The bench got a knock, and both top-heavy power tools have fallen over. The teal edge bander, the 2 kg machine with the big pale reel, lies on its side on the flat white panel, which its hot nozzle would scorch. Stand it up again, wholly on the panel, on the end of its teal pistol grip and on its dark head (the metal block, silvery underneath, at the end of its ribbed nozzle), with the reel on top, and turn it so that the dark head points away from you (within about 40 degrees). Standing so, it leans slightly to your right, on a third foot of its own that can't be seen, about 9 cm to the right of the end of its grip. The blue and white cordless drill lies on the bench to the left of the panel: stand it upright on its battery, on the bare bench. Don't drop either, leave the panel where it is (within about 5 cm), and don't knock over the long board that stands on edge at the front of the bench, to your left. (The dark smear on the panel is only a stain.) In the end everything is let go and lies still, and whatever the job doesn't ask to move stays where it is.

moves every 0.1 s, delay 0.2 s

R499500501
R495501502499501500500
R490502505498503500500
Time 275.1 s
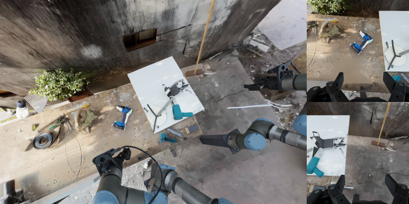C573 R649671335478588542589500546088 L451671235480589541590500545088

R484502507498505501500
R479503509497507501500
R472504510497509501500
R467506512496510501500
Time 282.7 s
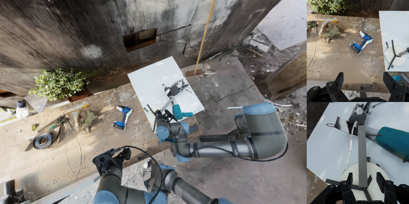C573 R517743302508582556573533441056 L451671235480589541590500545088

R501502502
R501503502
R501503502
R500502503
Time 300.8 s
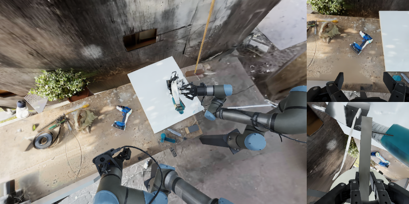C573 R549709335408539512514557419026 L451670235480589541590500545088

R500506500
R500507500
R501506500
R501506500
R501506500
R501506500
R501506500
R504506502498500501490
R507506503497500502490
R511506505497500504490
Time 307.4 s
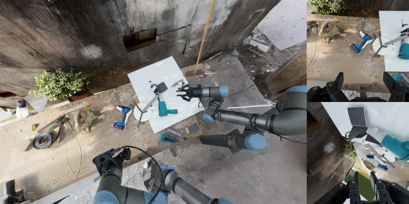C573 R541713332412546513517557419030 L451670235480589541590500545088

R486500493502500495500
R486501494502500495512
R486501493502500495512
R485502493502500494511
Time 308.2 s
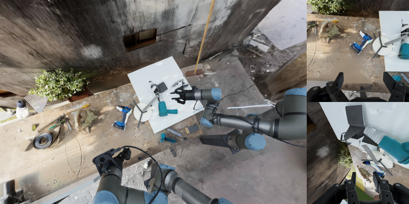C573 R532715328420557517525557422041 L451670235480589541590500545088

R487503494502501495512
R487504494502501494512
R485504493502500494511
R486504494502500494500
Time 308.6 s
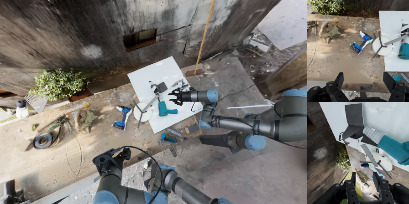C573 R527717326424563519529558424053 L451670235480589541590500545088

R486505493502500494500
R485505494502500494500
R489504495502500495500
R489504495502500495500
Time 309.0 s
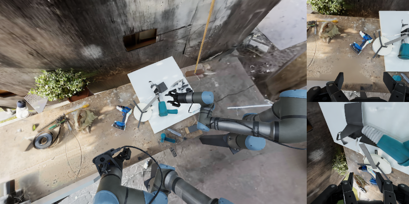C573 R522718324429568521533557425053 L451670235480589541590500545088

R489504495502500494500
R485505494502500494500
R485506494502500493500
R485506494502501493500
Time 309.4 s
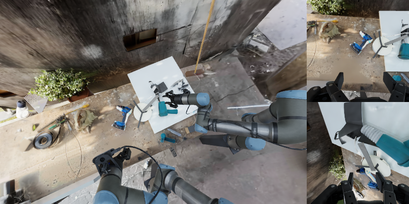C573 R518720323434572523537557426053 L451670235480589541590500545088

R486505494502501494500
R487506494502501494500
R487507494503500493500
R486507495503500492500
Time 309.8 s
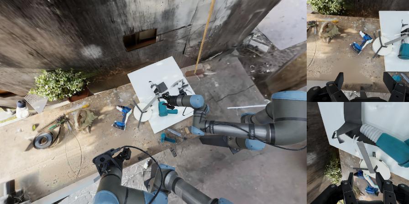C573 R513723320441577526541556428053 L451670235480589541590500545088

R486508495503500493500
R486507495502500493500
R489506495502500494500
R489506496502501494500
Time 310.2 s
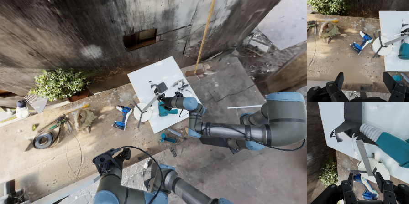C573 R508725319448581528546554429053 L451670235480589541590500545088

R489507496502501493500
R486508495502501492500
R486508495503500492500
R487508495503500493500
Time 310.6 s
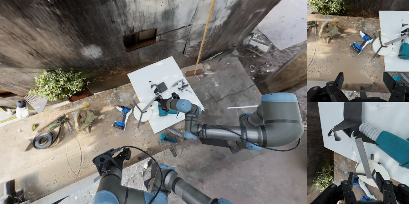C573 R504728318457585532550552431053 L451670235480589541590500545088

R488508496503500492500
R488509496503501491500
R488510497503501490500
R488510497503501491500
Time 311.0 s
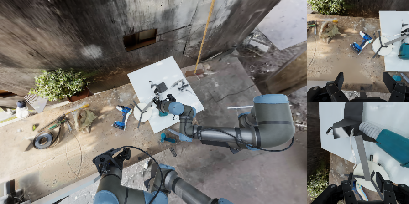C573 R499731316466587535555549432053 L451670235480589541590500545088

R491507497502500494500
R492507497502500494500
R493507498503500492500
R491508499503501491500
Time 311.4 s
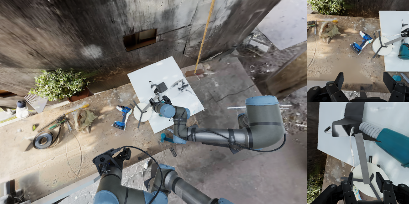C573 R497734316473589538559546433053 L451670235480589541590500545088

R492508498503501492500
R493507498502500493500
R496504498501500496500
R497504500501500496500
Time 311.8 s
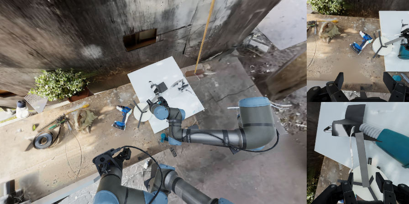C573 R494737316484590542563541435053 L451670235480589541590500545088

R497505500502501495500
R496506500503500493500
R496506499502500494500
R497505499502500495500
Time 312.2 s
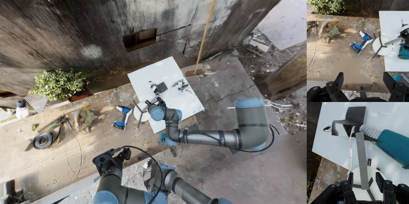C573 R493738316490589544565539435053 L451670235480589541590500545088

R497505499501500496500
R497504499502500496500
R497503500501500497500
R498503500501500497500
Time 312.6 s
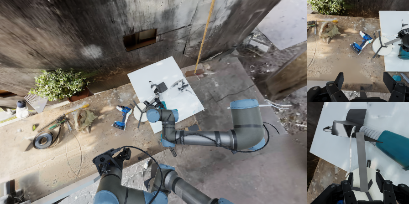C573 R492740316495589546568536436053 L451670235480589541590500545088

R499503500501501497500
R500503500501501496500
R499502500501500497500
R499502500501500497500
